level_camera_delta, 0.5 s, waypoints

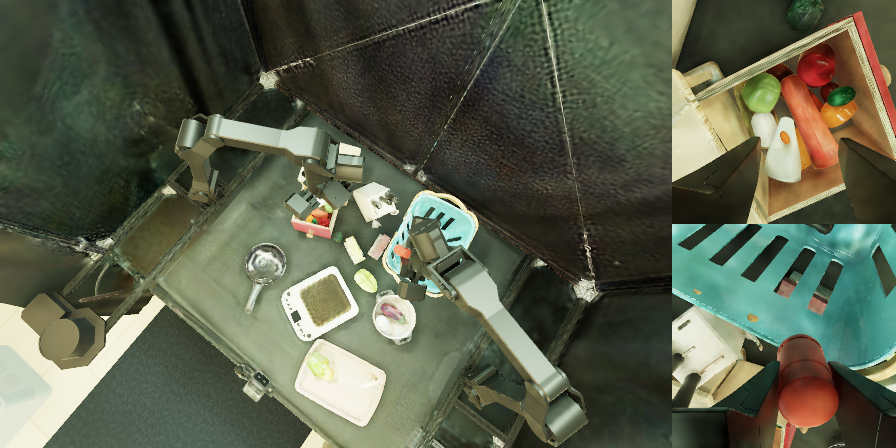R 169 790 145, -23 90 38, -19 34 -92, 21. L -40 821 293, 1 99 -10, -66 -7 -75, 38. Camera 971, 0 96 26, 100 0 0

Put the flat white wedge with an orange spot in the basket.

R551538560465548482494 L500506508502501506499
